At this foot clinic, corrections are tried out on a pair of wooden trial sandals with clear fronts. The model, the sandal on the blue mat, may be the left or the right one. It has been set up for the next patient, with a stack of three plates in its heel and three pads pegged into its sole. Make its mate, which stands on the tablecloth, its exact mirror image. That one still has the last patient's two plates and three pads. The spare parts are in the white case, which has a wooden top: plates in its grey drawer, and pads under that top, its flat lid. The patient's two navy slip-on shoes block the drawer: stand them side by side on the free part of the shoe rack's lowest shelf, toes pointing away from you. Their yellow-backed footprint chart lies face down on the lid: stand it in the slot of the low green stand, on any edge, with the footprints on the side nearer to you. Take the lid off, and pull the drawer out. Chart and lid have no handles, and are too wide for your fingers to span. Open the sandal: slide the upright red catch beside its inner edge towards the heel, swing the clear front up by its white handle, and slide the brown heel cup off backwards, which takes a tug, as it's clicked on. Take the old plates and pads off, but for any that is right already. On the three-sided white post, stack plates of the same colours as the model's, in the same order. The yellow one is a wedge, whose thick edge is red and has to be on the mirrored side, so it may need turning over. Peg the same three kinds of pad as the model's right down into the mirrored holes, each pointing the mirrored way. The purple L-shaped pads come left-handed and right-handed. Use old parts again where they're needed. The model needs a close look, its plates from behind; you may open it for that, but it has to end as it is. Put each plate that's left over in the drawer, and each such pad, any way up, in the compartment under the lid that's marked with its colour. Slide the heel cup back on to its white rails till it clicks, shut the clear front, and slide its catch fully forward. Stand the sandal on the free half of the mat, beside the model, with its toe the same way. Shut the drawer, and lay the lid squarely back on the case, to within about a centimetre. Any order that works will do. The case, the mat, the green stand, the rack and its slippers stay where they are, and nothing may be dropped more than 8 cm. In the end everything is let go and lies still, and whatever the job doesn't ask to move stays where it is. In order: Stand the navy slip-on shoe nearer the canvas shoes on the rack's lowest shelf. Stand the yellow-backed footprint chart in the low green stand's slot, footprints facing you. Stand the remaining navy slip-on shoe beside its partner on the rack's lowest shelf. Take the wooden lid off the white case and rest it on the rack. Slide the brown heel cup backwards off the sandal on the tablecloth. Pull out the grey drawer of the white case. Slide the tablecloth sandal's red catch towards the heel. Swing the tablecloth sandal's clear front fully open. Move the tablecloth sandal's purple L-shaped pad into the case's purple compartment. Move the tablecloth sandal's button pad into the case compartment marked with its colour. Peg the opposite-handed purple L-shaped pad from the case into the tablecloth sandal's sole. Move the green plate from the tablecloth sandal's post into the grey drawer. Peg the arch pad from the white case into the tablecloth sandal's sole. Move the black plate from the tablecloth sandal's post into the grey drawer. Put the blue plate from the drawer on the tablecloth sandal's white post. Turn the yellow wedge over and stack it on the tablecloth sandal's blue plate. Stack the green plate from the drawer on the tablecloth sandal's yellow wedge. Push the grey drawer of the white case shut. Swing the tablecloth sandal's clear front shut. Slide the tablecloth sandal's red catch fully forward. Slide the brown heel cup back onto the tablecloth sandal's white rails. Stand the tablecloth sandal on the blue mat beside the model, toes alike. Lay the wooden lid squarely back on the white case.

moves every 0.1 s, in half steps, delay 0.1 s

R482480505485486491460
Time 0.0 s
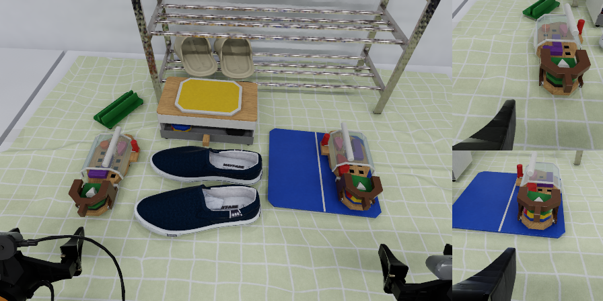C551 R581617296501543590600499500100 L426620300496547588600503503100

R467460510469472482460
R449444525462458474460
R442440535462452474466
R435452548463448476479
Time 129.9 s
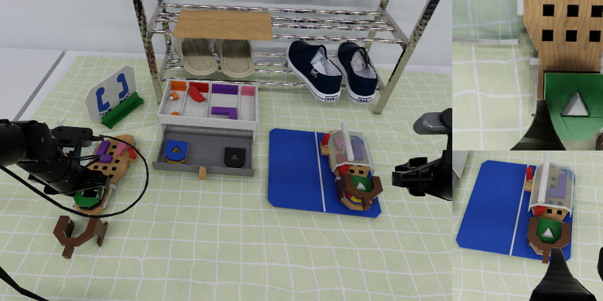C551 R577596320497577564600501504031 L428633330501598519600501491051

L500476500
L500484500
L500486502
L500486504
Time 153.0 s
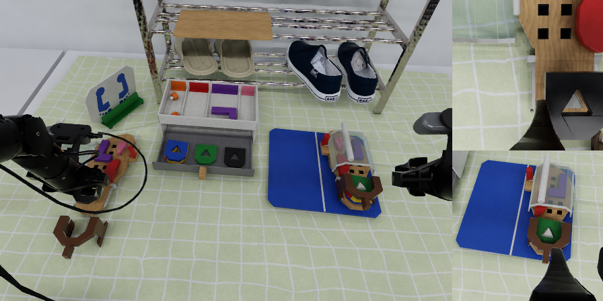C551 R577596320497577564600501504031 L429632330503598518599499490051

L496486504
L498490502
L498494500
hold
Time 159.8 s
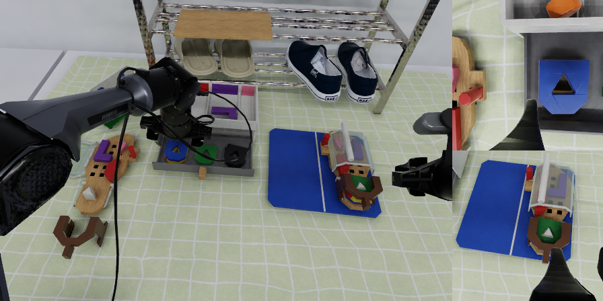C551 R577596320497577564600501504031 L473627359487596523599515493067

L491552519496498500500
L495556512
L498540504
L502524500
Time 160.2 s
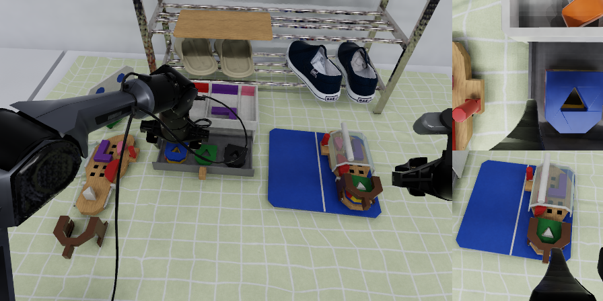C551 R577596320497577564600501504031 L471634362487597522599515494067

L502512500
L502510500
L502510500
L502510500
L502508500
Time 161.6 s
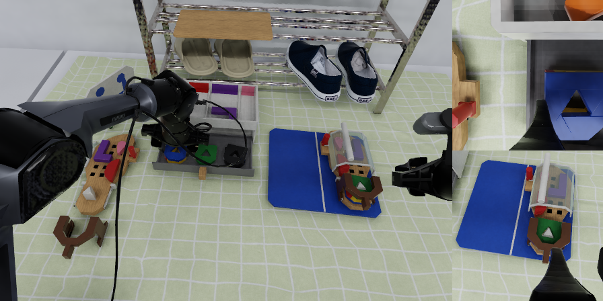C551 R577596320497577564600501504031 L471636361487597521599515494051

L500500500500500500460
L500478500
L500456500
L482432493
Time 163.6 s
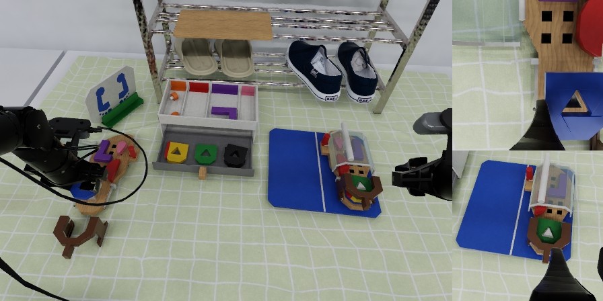C551 R577596320497577564600501504031 L428630331500598518600501491051

L502500496
hold
hold
hold
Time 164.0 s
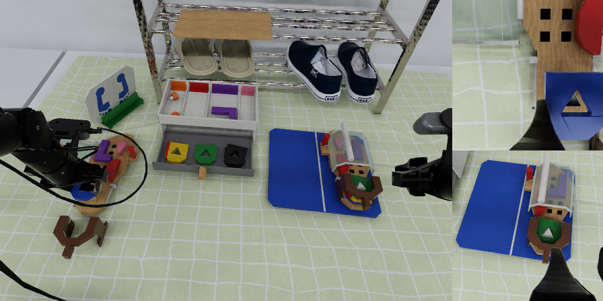C551 R577596320497577564600501504031 L428630330501598518600501491051

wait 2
L500500498
L500500496502498498490
L500504496
L500506498
L500508502
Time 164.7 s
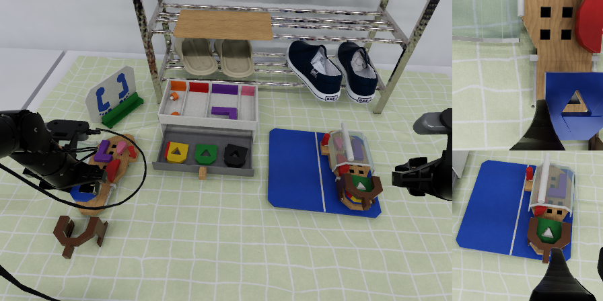C551 R577596320497577564600501504031 L428630330502598518600500492051

L500508504
L500510504
L502512502
L502524500
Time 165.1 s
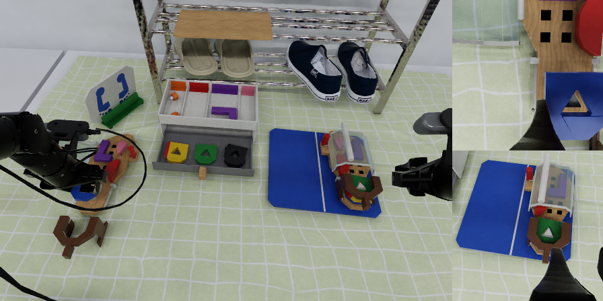C551 R577596320497577564600501504031 L428630330502598520600500492051

L502536500
L502544498
L502546500
L502532500
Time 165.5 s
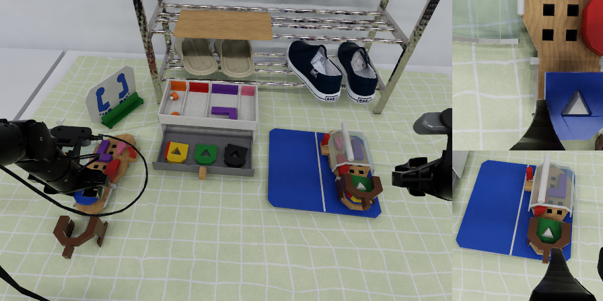C551 R577596320497577564600501504031 L428635330502598520600500492051

L502518500
L502508500
L502508498
L502508498
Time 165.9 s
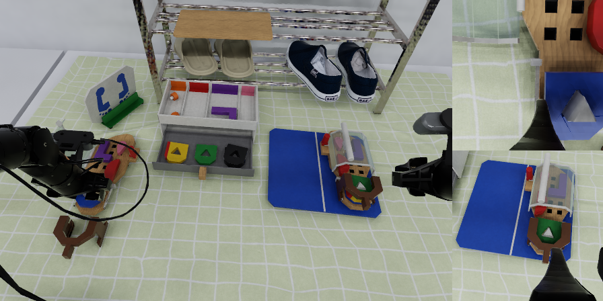C551 R577596320497577564600501504031 L428637330502598520600500492051

L502506498
hold
hold
hold
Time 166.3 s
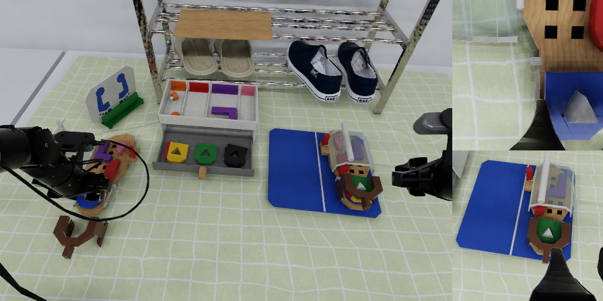C551 R577596320497577564600501504031 L428638330502598519600500492051

hold
R474486540496500502531 L500500500500500500517
R448472579490498505531 L500500500500500500517
R422468609490498505518 L502476500500494496514
R411474615490500503500 L504454498500488492500
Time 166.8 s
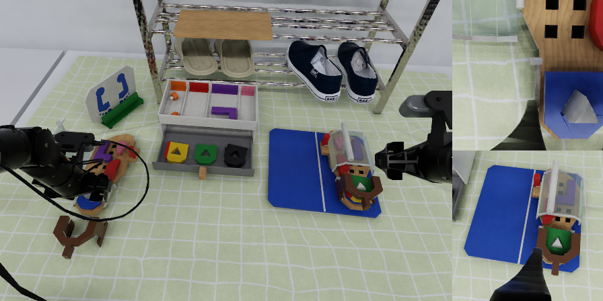C551 R572594329495579561600503504060 L428638330502598519600500492066

R398488610490502503500 L512444495497470478500
R392496604490504503500 L516444495498452466500
R383508593492504500500 L522450497497440456500
R379516583496504498500 L526450500497438454500
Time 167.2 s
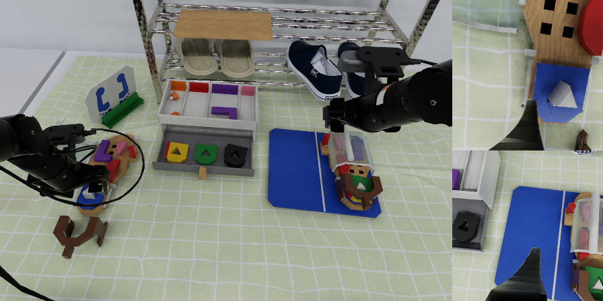C551 R554593348494583556600505504062 L430631329510598519599488509067

R374524571498504498500 L530446504497440452505
R369530564 L531442508497442450505
R367536550500506500500 L533440512495444446500
R364540542502506500500 L533440516495444446500
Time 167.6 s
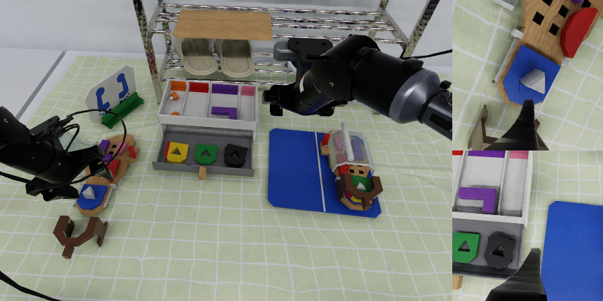C551 R532599361494584554600505502062 L434625330528593523584464541071

R363546528504508500500 L533438518495446444500
R365550520506508500500 L531438520493448442500
R366556506506508500500 L527436524491452440500
R368558498508506502500 L526434529491454440500
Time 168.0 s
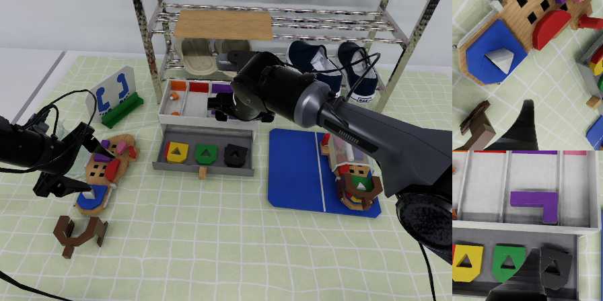C551 R507610366496583555600506499062 L438617333546583532553446565071

R371562485508506502500 L522436533490456438500
R372564477510508501500 L518440535488458437500
R378566465512508503500 L510442539486460435500
R381568457512508505500 L506440542486462435500
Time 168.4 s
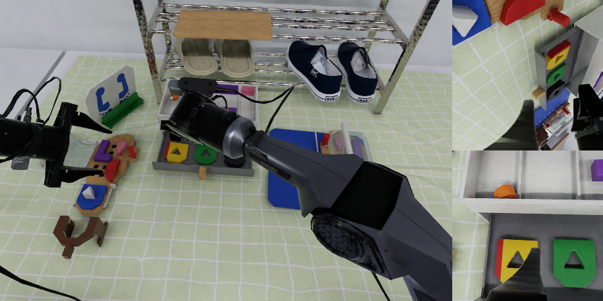C551 R485623363496581558600507497062 L440608339561567542514439578071

R424540470510506503500 L499436544488462435500
R467510486506504502500 L493432547490464432500
R498486500 L485432545492468436500
R509478510 L480434541495472440500
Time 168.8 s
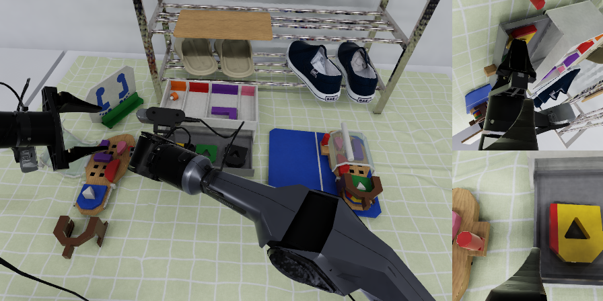C551 R471633357495580560600509496062 L439601347570548554474447581071

R509478510 L487452525498482460500
R509478510 L497468512501492478500
R508482508 L502480502501500490500
R504486504 L504486498502504494500
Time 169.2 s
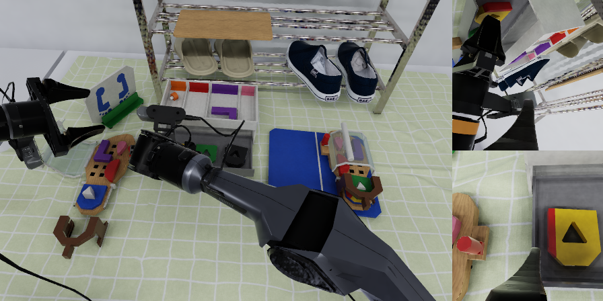C551 R472632357496579561600509496062 L436596351571535561455455577071

R500490502 L504486498502504494500
R500492500 L504486498502504496500
R500496500 L504488500
L502492500
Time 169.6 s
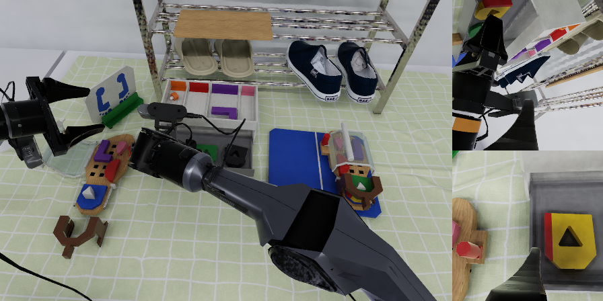C551 R472631358496578562599509495062 L436595351572534561455456578071

hold
R500506498
R500504498
R500504498
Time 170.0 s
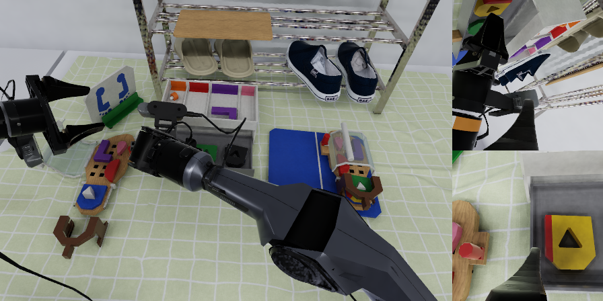C551 R472630358496578562599509495062 L437594351573533560456456578071

R500504500
R500504498
R500504498
hold
R503516512
R504526526498502498500
R504536534
R504542534
R501540522
R499536510
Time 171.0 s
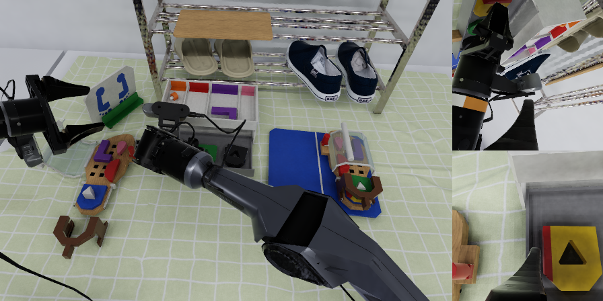C551 R473635363498578562599508493062 L437594351573533560456456578071

R494522504
R492512502
R492508502
R492506502
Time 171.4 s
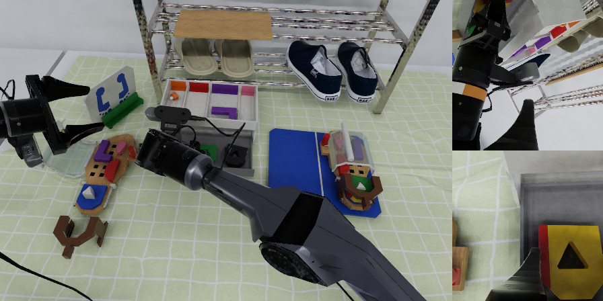C551 R474638363499579561599507493062 L437594351573533560456456578071

R492506502
R492506502
R494506500
R496504500
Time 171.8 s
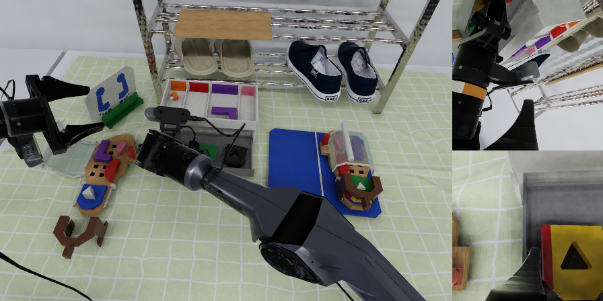C551 R473639364498579562599508493062 L437594351573533560456456578071

hold
hold
hold
hold
R500500500498500498460
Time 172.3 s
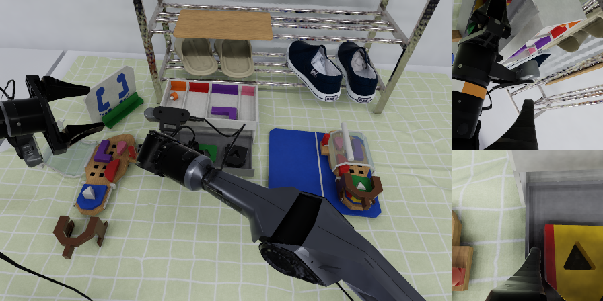C551 R473639364497579562599508494062 L437594351573533560456456578071

R500500500498500498460
R502500500498500498460
R504500498500500498460
R504500498500502498460
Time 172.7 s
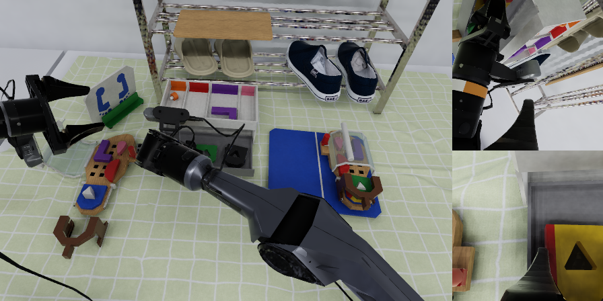C551 R472639364497579561599509494051 L437594351573533560456456578071

R504478500
R504456500
R506438492488502509490
R507430486477502517490
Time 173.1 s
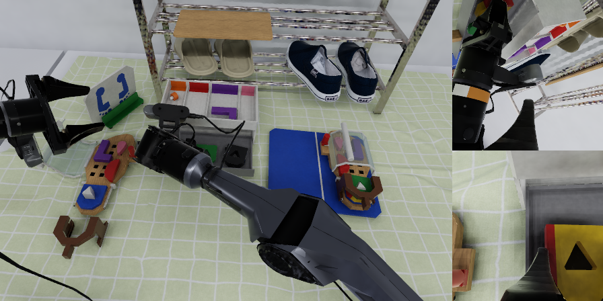C551 R473636364498580560599508493051 L437594351573533560456456578071

R506446474460504530490
R508456463450504541490
R505462456447508547490
R501464450447510551490
